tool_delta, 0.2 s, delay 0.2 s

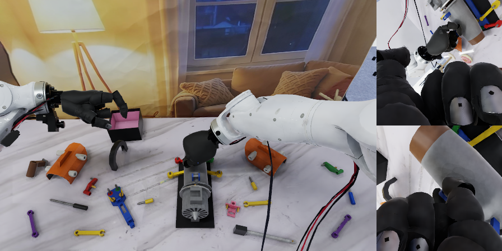R 11 572 436, 0 95 32, 100 1 -2, 7, tips -48 -121 187, -38 -134 192, -50 -116 104, -25 -109 113, -14 -106 108. L -192 374 401, 80 36 -48, 44 20 88, 43, tips -29 112 211, -14 155 213, -23 116 122, -2 109 119, 11 106 111. Camera 703, -1 70 71, 100 2 0

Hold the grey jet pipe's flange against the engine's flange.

R499500495502499505493t500500500i500500500 L500500500500500500503t500501500i500499500
